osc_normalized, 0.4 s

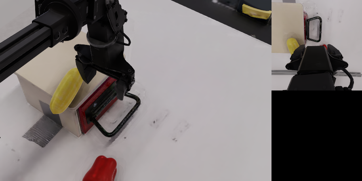R 305 66 165, 1 -2 -100, 8 -100 2, 52. Camera 55 -185 615, 47 36 -80, 61 -79 0

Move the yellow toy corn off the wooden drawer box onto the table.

[-0.075, 0.173, -0.004, 0.006, 0.016, 0.128, -1.00]
